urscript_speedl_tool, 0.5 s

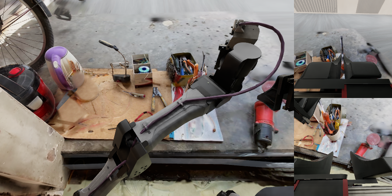R 380 405 308, -23 51 83, 97 3 24, 59. L 271 353 450, 32 -1 95, 95 -6 -32, 6. Camera 700, -2 80 59, 100 2 0

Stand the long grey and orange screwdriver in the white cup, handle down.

speedl(in_tool([0.000, 0.000, 0.000, 0.00, 0.00, 0.00]), a=5) # right
rq_move(79) # right
speedl(in_tool([-0.011, 0.003, 0.009, -0.02, 0.00, -0.01]), a=5) # left
rq_move(255) # left
